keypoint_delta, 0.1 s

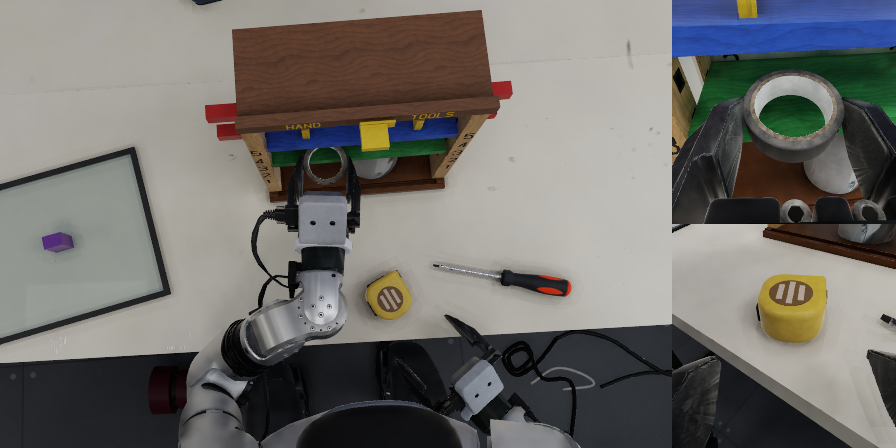R 121 793 -23, -62 30 72, 76 0 65, 83. L -13 666 185, 1 14 99, 100 1 -1, 51. Camera 831, 0 99 17, 100 0 0

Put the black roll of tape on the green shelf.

R500500500497500497503500503 L499501519459499500540500499
